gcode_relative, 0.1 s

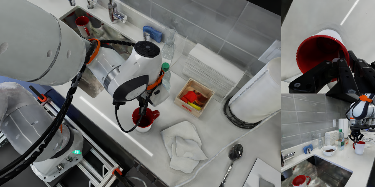R 310 -158 103, -7 -5 -100, 82 56 -9, 11. Camera 82 -335 822, 34 29 -90, 66 -75 1

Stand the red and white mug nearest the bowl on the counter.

G91 G1 X0.0 Y0.0 Z0.0 A0.0 B0.0 C0.0 S31.9
